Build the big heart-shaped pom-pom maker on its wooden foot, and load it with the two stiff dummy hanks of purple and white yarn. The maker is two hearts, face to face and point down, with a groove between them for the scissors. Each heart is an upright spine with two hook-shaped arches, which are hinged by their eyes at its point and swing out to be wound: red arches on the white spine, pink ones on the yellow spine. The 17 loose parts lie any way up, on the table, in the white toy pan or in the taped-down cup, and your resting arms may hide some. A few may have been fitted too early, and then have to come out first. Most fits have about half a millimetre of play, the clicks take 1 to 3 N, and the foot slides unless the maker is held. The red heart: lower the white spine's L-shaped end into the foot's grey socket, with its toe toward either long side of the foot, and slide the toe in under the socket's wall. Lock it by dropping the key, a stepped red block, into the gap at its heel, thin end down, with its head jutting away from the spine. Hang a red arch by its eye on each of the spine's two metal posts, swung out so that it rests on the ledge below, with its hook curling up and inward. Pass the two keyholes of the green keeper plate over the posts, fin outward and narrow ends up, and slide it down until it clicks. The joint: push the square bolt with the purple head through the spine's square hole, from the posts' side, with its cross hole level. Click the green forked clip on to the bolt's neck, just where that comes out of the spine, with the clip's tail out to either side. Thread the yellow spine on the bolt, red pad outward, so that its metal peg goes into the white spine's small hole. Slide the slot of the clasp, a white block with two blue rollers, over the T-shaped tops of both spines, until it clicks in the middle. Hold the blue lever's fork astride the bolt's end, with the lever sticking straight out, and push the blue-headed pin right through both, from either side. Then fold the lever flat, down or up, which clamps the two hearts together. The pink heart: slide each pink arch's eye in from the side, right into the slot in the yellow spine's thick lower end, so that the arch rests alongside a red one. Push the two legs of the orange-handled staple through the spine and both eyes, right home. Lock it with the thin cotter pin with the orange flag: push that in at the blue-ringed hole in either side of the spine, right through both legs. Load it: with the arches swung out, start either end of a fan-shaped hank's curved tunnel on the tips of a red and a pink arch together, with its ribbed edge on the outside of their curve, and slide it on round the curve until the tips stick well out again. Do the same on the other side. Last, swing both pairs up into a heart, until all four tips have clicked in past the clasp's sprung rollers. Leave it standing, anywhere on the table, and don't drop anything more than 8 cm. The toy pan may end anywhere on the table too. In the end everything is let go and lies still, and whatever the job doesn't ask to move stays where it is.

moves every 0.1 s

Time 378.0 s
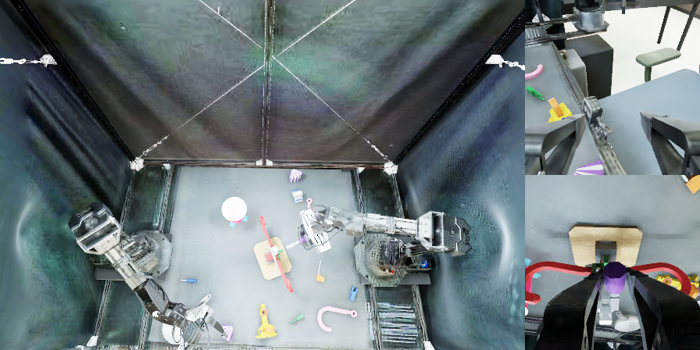C564 R541773315475596489540500408019 L475767231579541454549504587052

R484516498499506500490 L513510526505487494500
R485514498500504500490 L511508523504489495500
R491508497 L510507526505489494500
R495504500 L512508532506486493500
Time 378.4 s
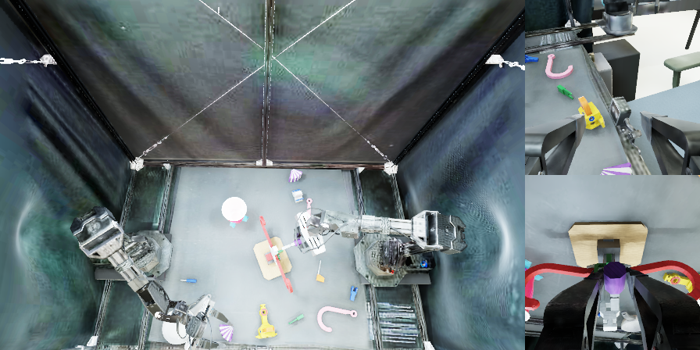C564 R537776314474596490536500407019 L480770240587537468536497593052

R497503502 L510506528505488494500
R498503501 L509505531505488495500
R497502501 L510506537506486495500
R498502501 L510504533505487495500
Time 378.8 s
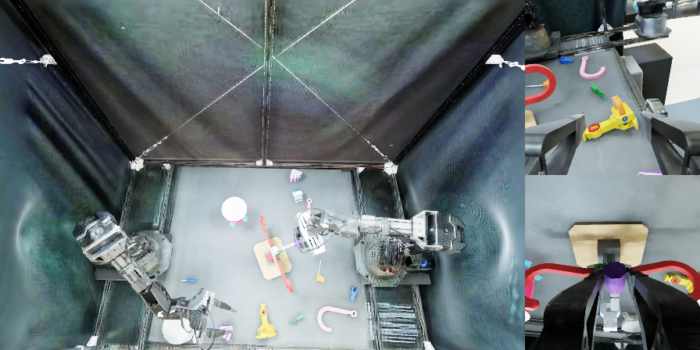C564 R537777314474596490536500407019 L483772250593532484520489597052

R498502501 L509502536505487494500
R498502501 L508502539506486494500
R498502501 L507502536505487495500
R498502501 L508500537504487495500
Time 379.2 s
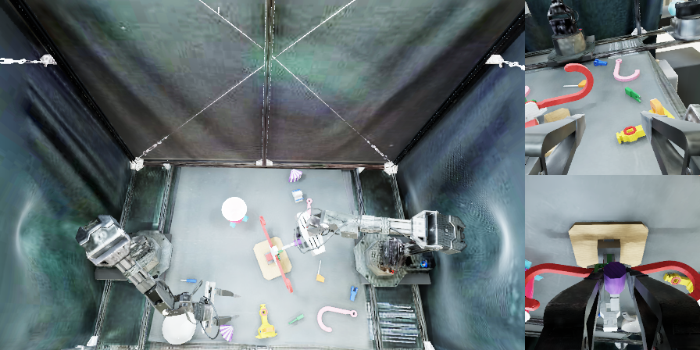C564 R537777314474596490536500407019 L486772260596527499506483598052

R497502501 L508500541504486494500
R498502501 L507499539504487494500
R498502501 L507498541502486494500
R497501501 L508497541500487494500
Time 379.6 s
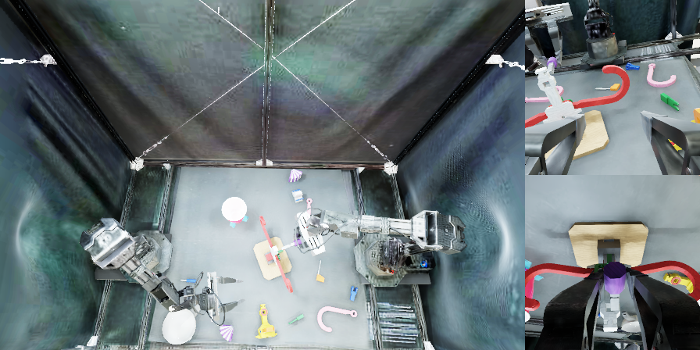C564 R537777314474596490536500407019 L489772272597521515490480597052

R498501501 L509497543500486494500
R498502501 L511497543498488494500
R498502501 L513497542495489494500
R498502501 L515496542493490494500
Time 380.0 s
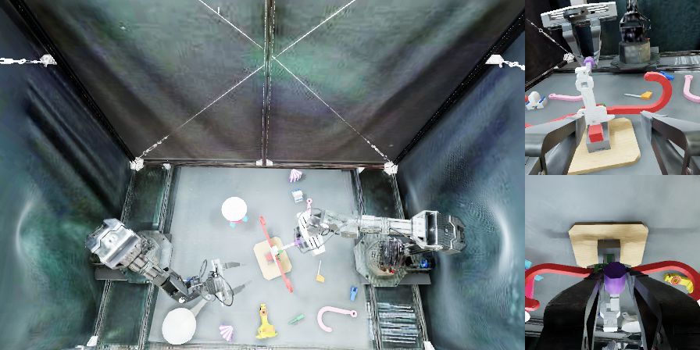C564 R537777314474596490536500407019 L495771289594515531471486595052

R498502501 L509497528496494496500
R498502501 L514499524494496496500
R498502501 L520503524492497496500
R498502502 L519501523492497496500
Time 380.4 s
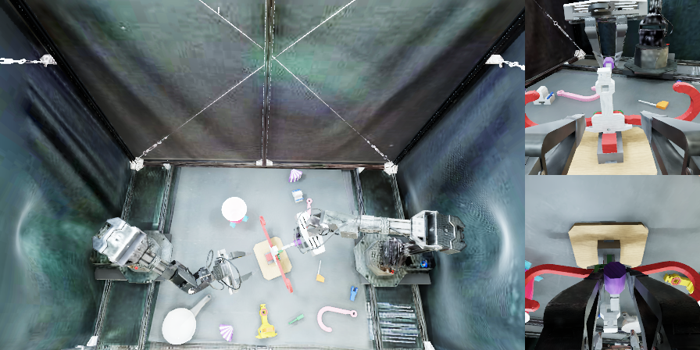C564 R537777314474596490536500407019 L500773298592514536465495593052

R498501501 L518509518496498498500
R497500502 L518514509
R498500501 L517515506
R498500501 L511508504
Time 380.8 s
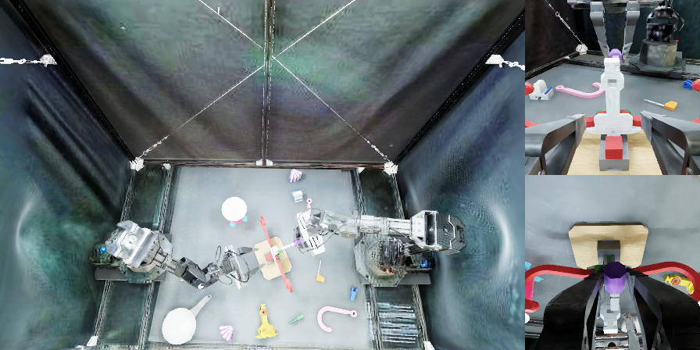C564 R537777314475596490536500407019 L505779302592515536464497593052

R498500501 L509505504
R498500501 L509504504
R497499501 L509505504
R498500501 L508504504
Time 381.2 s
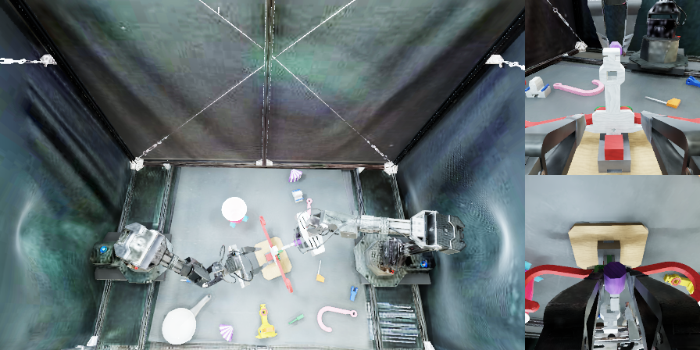C564 R537777314475596490536500407019 L508782303592515536464497593052

R498500501 L506502504
R498500501 L506500503
R498500501 L506500504
R497499501 L506500503
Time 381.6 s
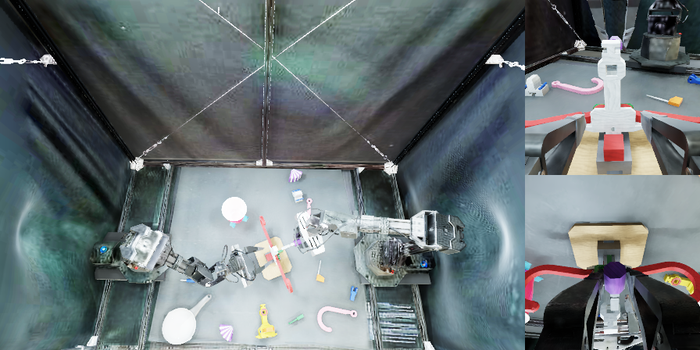C564 R537777314475596490536500407019 L510785304592515536464497593052

R498500501 L504500503
R498500501 L502497502
R498500501 L501495502
R498500501 L501494501
R498500501 L501494502
R498500501 L501494502
R498500501 L500495502
L501494501
R497499501 L501494501
R498500501 L500495501
R497500501 L500494501
R498500501 L500495502
R498500501 L500495501
R498500501 L500494501
R498500501 L505493504
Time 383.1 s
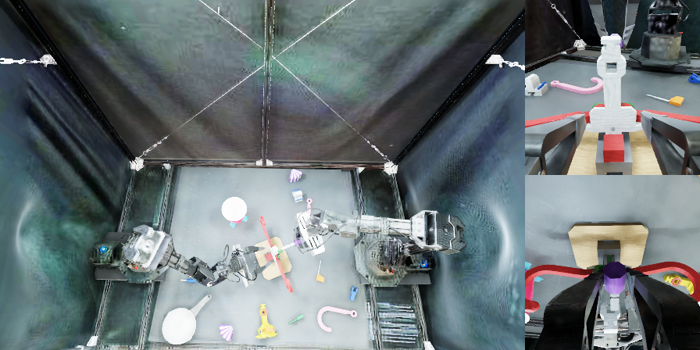C564 R537777314475596490536500407019 L511785304592515536464497593052

R498500501 L509492507
R498500501 L508493506
R498499501 L508494506
R498499501 L508495504
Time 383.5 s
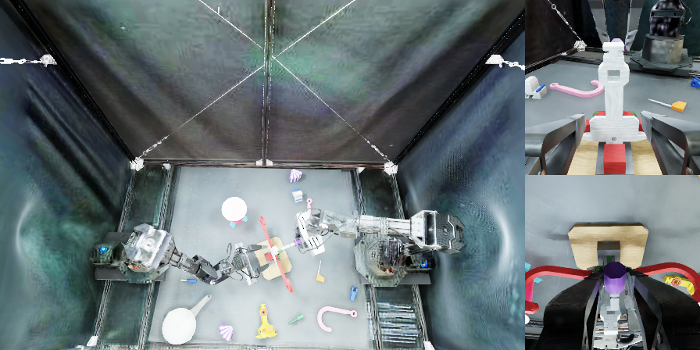C564 R537777314475596490536499407019 L514785306592515536464498593052

R498498501 L508496504
R498499501 L509496504
R497498501 L509495504
R497498501 L509495504
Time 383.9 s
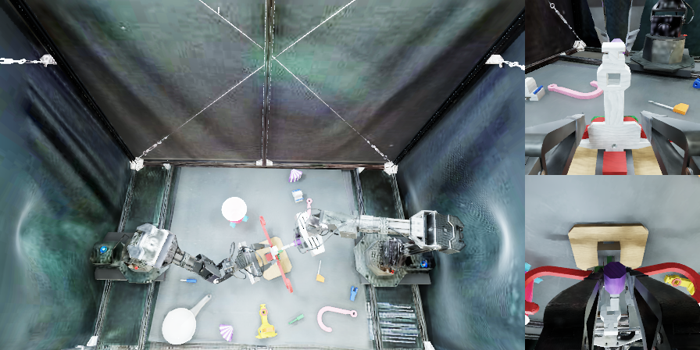C564 R537777314475596490536499407019 L517785307592515536464498593052

R498498501 L506495504
R498498501 L504494502
R498498500 L501494501
R498498501 L501494501
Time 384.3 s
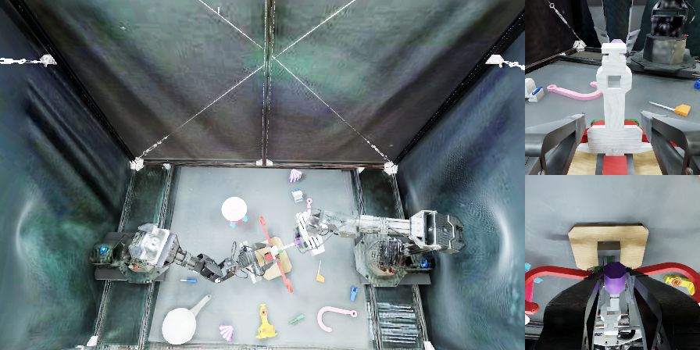C564 R537777314475596490536500407019 L518785307592515536464498593052

R498498501 L501495501
R498498501 L500494501
R498498501 L501494501
R498498501 L501494501
R498498501 L500494501
R499498500 L500493501
L500494501
R498498501 L501494501
R498498501 L501494502
R498498501 L500494501
R498499501 L500493501
R498499500 L501493501
L500493502
L500494501
L500494501
L500493502
L500493502
L500493502
L500493501500500498460
L501494502500500498460
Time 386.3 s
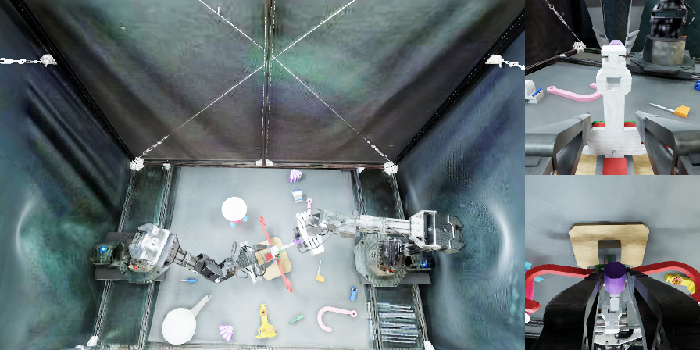C564 R537777314475596490536500407019 L518785308592514536464498593031

L500495502500500499468
L499498498500501500487
L499497500500500500492
L499497500499500499492
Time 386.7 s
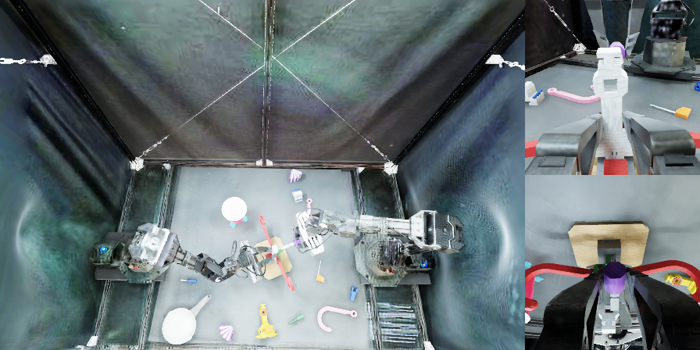C564 R537777314475596490536500407019 L518784308592513536464498593017

L499497500499500499492
L499497500
L499497500
L499498500
L499497500
L499498500
L499498500
L499498500
L499497500
L499498500
L499497500
L499498500
L499498500
L499497500
L499499500
L499501500
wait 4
R498502501
R496503501
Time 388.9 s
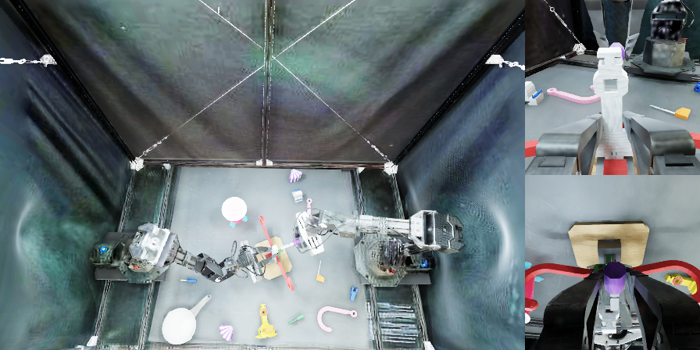C564 R536777314475596490536500407019 L518784308592513536464498593017

R496503502
R495503501499499500490
R494505502
R495504503
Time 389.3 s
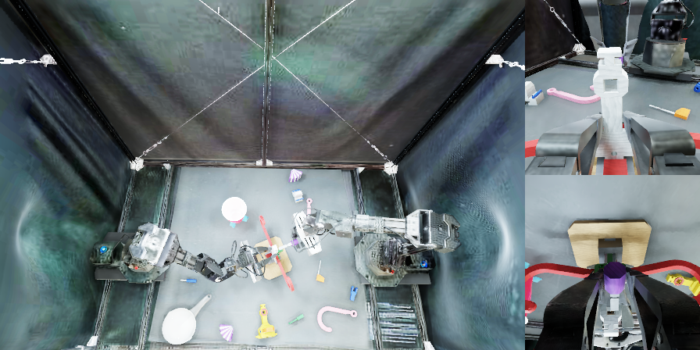C564 R535779314475596489536499407019 L518784308592513536464498593017

R497502503
R499500502
hold
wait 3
R499500502
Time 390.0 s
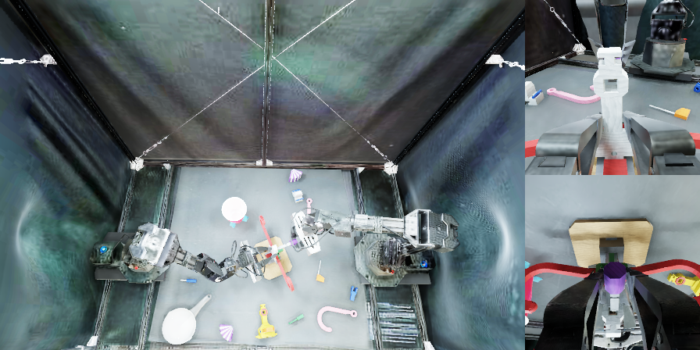C564 R534779315475596489536499407019 L518784308592513536464499593017

R500499502
R499499502
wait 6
R499500498
R497501497499500499490
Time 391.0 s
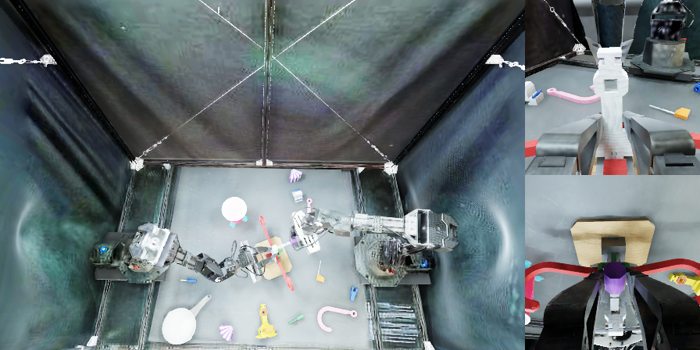C564 R533779315475596489536499407019 L518784308592513536464498593017

R496501496
R495499496
R495500496
R495499495
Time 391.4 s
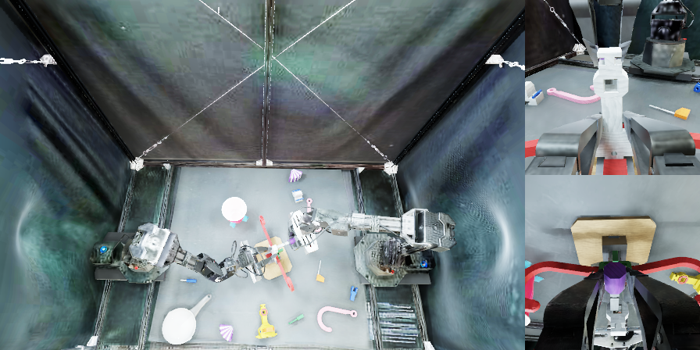C564 R532779315476596488536498407019 L518784308592513536464498593017

R496500494
R497499495
R497499494
R497499494
R497499494
R497499494
R497499494
R497499494
R497499494
R497499494
R497499494
R497499494
R497499494
R498497492499500502490
R498496492499500503490
R498496492499500503490
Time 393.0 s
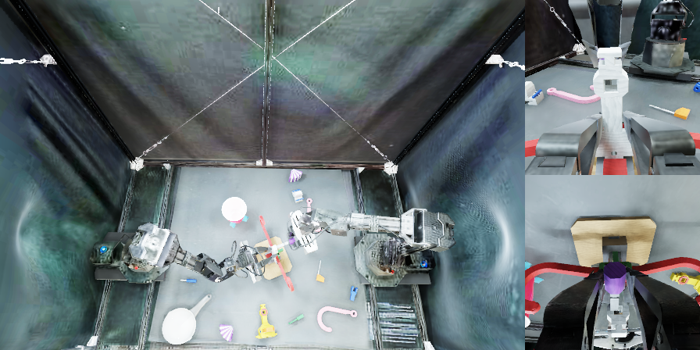C564 R532779315476596489536498407019 L518784308592513536464499593017

R498496491499499503490
R498496491
R498496491
R498496491
R498496492
R498496492
R498496492
R498496492
R498496492
R498496492
R498496492
R498496492
R500496493
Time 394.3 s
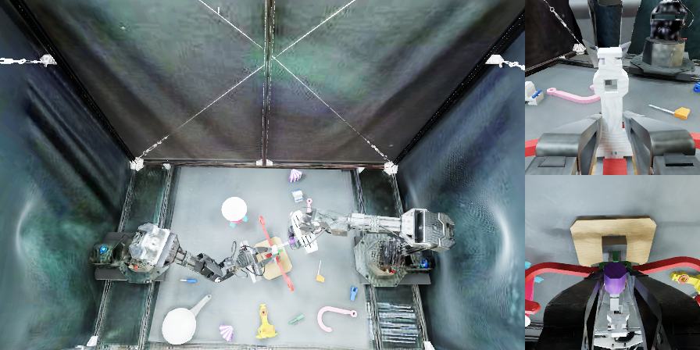C564 R532779315476596488536498407019 L518784308592513536464498593017

R502497494500500501490
R503497495
R504499496501499499490
R503500497
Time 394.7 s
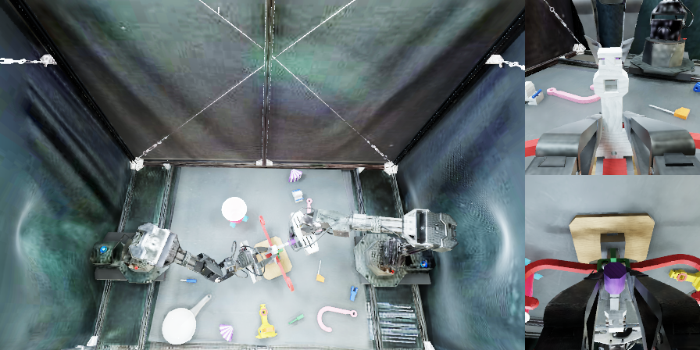C564 R532778314474596488536498407019 L518784307592513536464498593017

R503501498
R503500499
R503500499
R502500499
R502500499
R502501499
R503501499
R502500499
R502500499
R503501499
R502501499
hold
R502500499
R503501499
R503501499
R501501499
R500501498
R498501497500500500490
R496501497
